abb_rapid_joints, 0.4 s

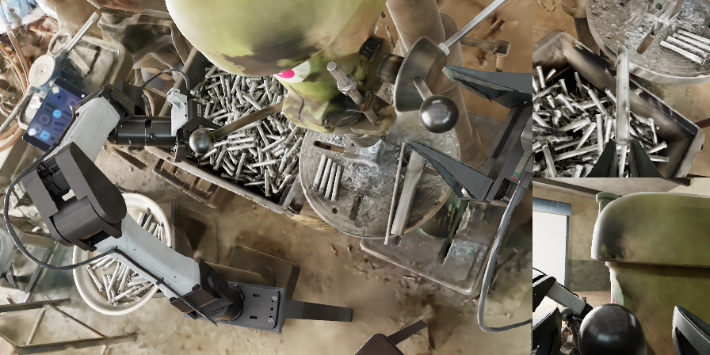R joints 17 46 42 39 -45 22, 198 -126 1205, 35 85 40, 91 -41 7, 70. L joints 29 111 75 -71 47 106, 316 341 833, 18 -74 -65, -95 -31 9, 10. Camera 15 -201 1672, 22 44 -87, 13 -90 -43
T_ROB_R: MoveAbsJ [16.7,46.1,42.2,38.5,-45.4,22.1], vmax, fine, tool0;
T_ROB_R: g_MoveTo 69.8;
T_ROB_L: MoveAbsJ [28.8,111.3,75.0,-71.0,47.4,105.8], vmax, fine, tool0;
T_ROB_L: g_MoveTo 10.0;

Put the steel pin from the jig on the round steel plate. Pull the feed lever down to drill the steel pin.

T_ROB_R: g_MoveTo 69.9;
T_ROB_L: MoveAbsJ [42.9,105.4,70.9,-71.7,43.8,105.9], vmax, fine, tool0;
T_ROB_L: g_MoveTo 0.0;
